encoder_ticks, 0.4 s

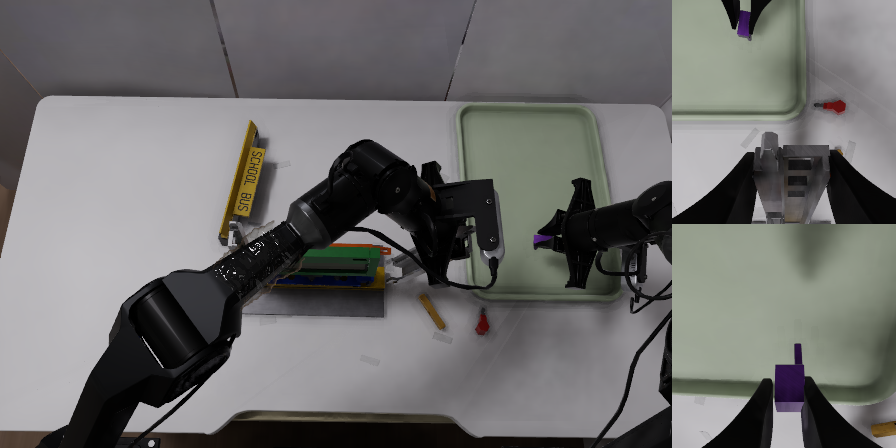R joints -17 107 -61 30 47 58, 350 -334 82, 19 32 -93, -98 13 -15, 14. L joints -49 129 -124 -22 64 45, 301 -164 206, -1 -55 -84, -100 -1 1, 36. Camera 32 2 929, 37 0 -93, 2 -100 1
1851,3262,1356,2390,2578,2708,14,1485,3521,643,1793,2778,2563,36

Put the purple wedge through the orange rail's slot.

1863,3258,1378,2511,2672,2715,0,1485,3521,643,1793,2778,2563,0
